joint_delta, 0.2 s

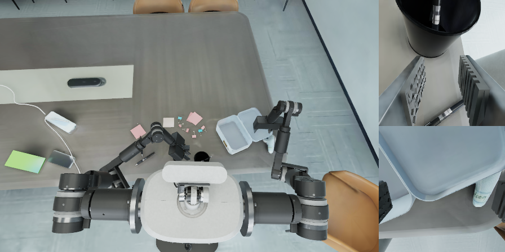R joints -69 75 100 -107 14 129 -6, 489 -422 150, 3 0 -100, 0 -100 0, 80. L joints -104 -91 145 -109 -42 92 20, 331 16 112, -24 -57 -78, -96 5 26, 27. Camera -109 20 1345, 46 -1 -89, 2 -100 2

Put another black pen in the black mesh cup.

L497511497508584617392499
